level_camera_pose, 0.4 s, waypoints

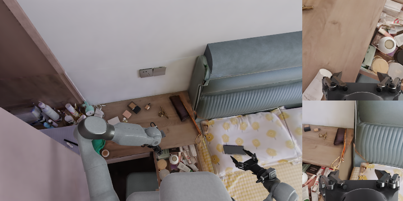R 497 1162 244, -34 59 73, 91 1 42, 89. L 22 1289 310, 10 99 6, 51 0 -86, 89. Camera 1361, -1 89 46, 100 1 0
R624791311466559573591501542089 L506822327510599506551500414089

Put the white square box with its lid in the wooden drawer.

L470821351495600495536497407089
